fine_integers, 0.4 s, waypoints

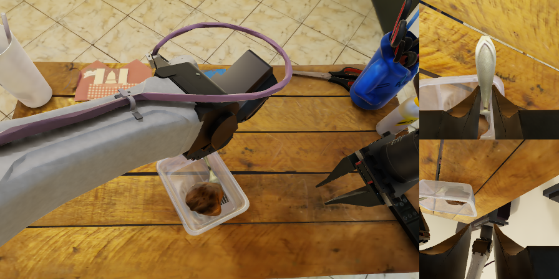R 183 -202 124, -2 41 -91, -91 -38 -15, 25. L 298 -1 70, 49 15 -86, 41 -91 8, 13. Camera 67 1 563, 43 -4 -90, -4 -100 3
18301,-20224,12359,-23403,15011,3386,2503,29834,-94,7026,-29151,-6635,-8296,1286

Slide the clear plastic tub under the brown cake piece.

18311,-20243,12350,-23400,15031,3383,2586,29869,-134,7100,-29133,-6617,-8264,2834
